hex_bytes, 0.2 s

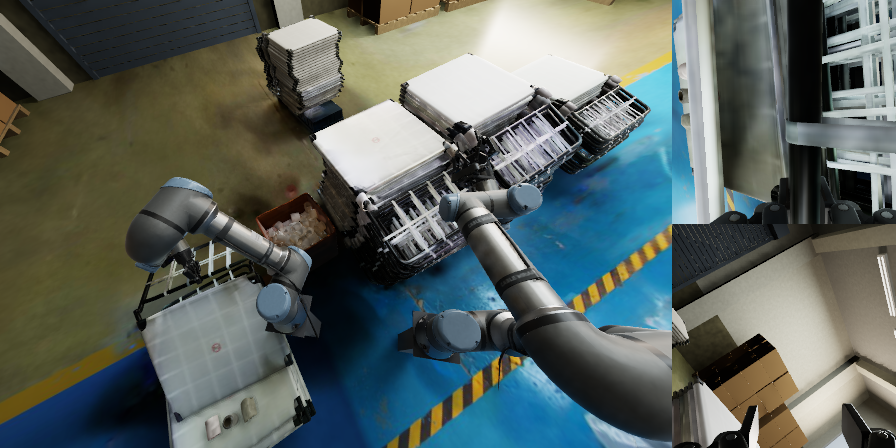R 403 537 632, -9 -28 96, 53 -82 -19, 61. L -746 1026 321, 29 73 -63, -29 69 67, 21. Camera 1587, -7 86 51, 100 8 0

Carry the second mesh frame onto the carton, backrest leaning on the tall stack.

95D66086E87188A8F050783B57270C7918027FFFFF
